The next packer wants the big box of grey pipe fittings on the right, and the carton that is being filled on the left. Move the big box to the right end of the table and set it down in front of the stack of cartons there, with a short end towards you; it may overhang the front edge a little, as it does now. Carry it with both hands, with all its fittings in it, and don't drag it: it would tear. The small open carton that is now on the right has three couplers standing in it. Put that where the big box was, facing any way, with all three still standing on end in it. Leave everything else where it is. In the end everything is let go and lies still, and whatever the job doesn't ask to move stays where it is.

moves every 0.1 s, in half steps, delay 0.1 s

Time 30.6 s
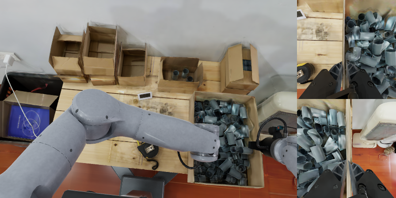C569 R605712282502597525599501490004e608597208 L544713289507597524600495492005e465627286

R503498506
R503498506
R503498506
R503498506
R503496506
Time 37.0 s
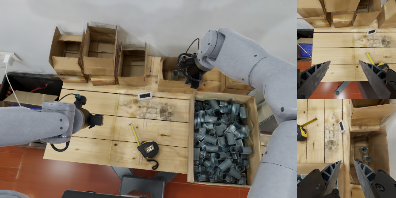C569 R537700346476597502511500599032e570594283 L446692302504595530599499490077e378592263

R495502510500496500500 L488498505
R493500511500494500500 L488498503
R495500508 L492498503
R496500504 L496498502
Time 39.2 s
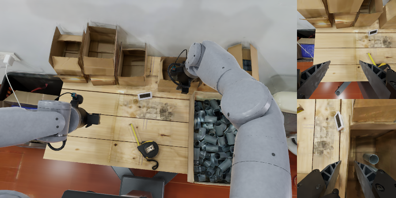C569 R531720348476597502508500600032e556612285 L444692303503595530600499490077e377591261

R496510498
R496508500
R498504500500500500468
R498500500500500500468
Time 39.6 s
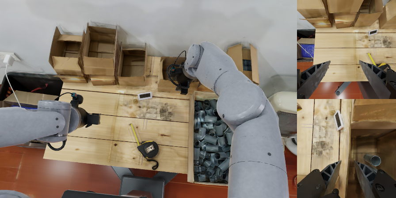C569 R531721348476597501508500600025e555614284 L444692303503595530600499490077e377591261

R498500500500500500482
hold
hold
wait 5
R500480500
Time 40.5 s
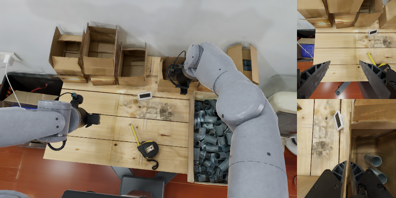C569 R531722348476597501508500600004e555613285 L444692303503595530600499490077e377591261

R500462500
R504446504
R509440507
R506460505
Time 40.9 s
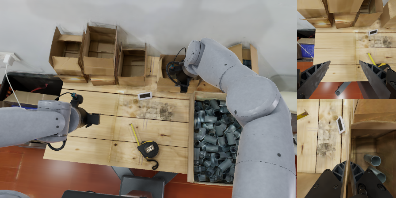C569 R530713347476597501508501600004e559607285 L444692303503595530600499490077e377591261

R506484505
R504496502
R504498502
R504498502
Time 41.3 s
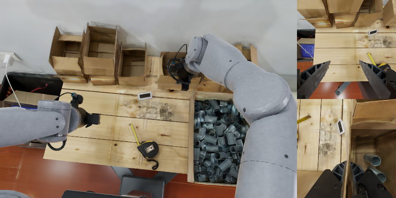C569 R530711348476597501508501600004e561604285 L444692303503595530600499490077e377591261

R504498502
hold
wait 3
R506498497500488500497 L494500501
R512498497500476500497 L486500501
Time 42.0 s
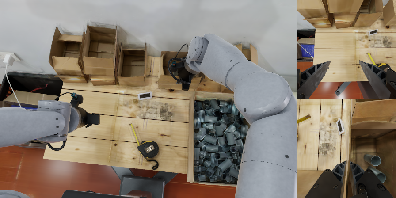C569 R531711347475597500504501600004e561604285 L443692303504595530599499490077e376591259

R518496500502468500497 L476500500
R518498498502464500497 L468498501502498502500
R518498496500462498497 L458498502
R518498494500462498497 L454498500
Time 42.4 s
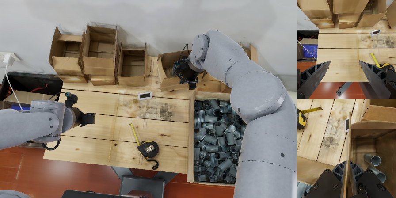C569 R534710347475597496482500598004e559605286 L438691303503595531600500490077e374592254

R514500495500462498497 L448498501502498498500
R514500495500462498497 L444498503
R509498493500462498497 L444498501
R511496491500462498497 L446498503502498500500
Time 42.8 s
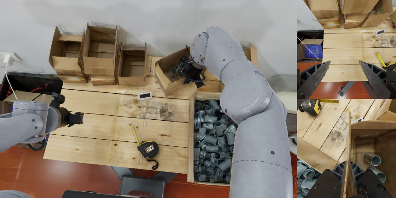C569 R537708345478597488451500587004e555607286 L427691303504595532599500490077e370593239

R500496482500462498497 L446496505
R490496475500462498497 L444498503
R470494460500472500497 L450498504504498500500
R462492451500482500497 L456498504
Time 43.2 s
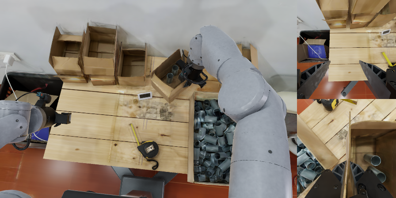C569 R536708341482597484433500574004e554604287 L417691304504594533599500489077e369595230

R463492447500484500497 L464498499e500490478
R461492449500492500497 L464498501e501488484
R457494446 L464500499
R455494444500500500497 L464500499
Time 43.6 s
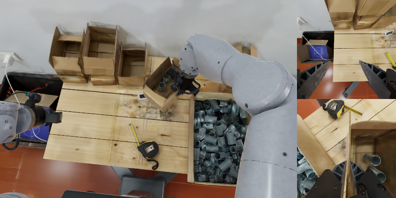C569 R526707329484597482427500569003e559594287 L409690304504594534599499490077e370594224

R473496462 L476500500
R471496462 L476500500502498502500
R462498455500502500497 L470500501
R451498442 L464500499
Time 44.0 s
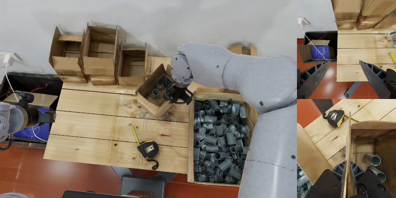C569 R520706322484597483428500569003e560590287 L405690305504594535599500490077e370594221

R467496463 L476500500
R463496467 L476500500
R451498462 L470498501
R439498449500500502497 L462498501502498500500
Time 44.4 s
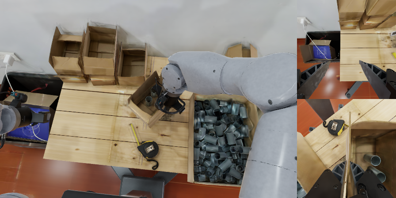C569 R511706312484597483428501570003e559587287 L398690305504594535600500490077e370593218

R459498465 L476500502e500486496
R457500472 L476500500e500484500
R443502471500502500497 L472500498
R428502458498502500497 L464500499
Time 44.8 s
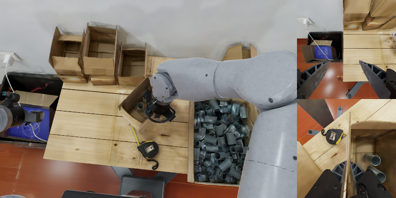C569 R502706306483597483430500571003e557587288 L393689305504593536600500490077e370592216

R451502470 L476500500
R450504476500502502497 L476500500
R438506477 L470500501502500500500
R425504466498502502497 L462500499
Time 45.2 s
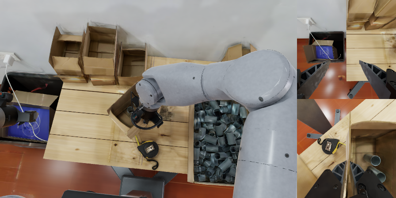C569 R493706302483597484431500573003e552588289 L388689305504593536600500490077e371592215

R448504476 L476500500
R448506484500502500497 L480498500e500488502
R437506489502506500497 L476498500e500486504
R420506483500504502497 L470500501
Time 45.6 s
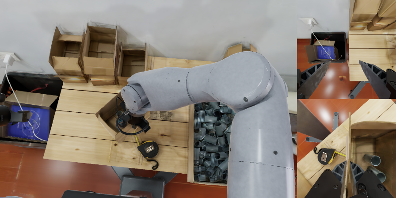C569 R482707298483597484434501575003e546591290 L383689305504593537600499491077e371590215

R447506487 L480502502
R449506486500502500497 L492500501
R436506485500506500497 L500500500
R420506481
